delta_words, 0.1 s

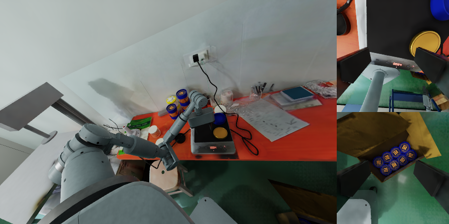R 482 943 -161, 30 91 29, 67 2 -74, 88. L 5 659 437, 1 100 -5, 100 -1 7, 87. Base. Head 50 54. Camera 798, -26 66 71, 93 36 0

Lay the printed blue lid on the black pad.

R right 0 close 1 L left 37 down 20 away 9 tipnear 2 cw 6 tipright 1 open 1 B500500500 E500499
